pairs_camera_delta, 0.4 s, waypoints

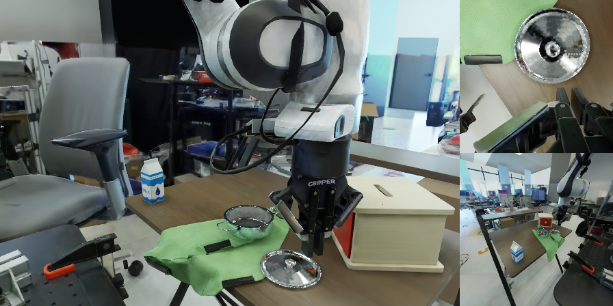R 119 134 436, -1 97 26, 97 -5 23, 12. Camera 309, 0 -97 -26

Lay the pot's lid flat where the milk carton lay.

position x=-20 y=+6 z=+43 rotation rx=+0.9 ry=+2.3 rz=+4.2 grip=+22
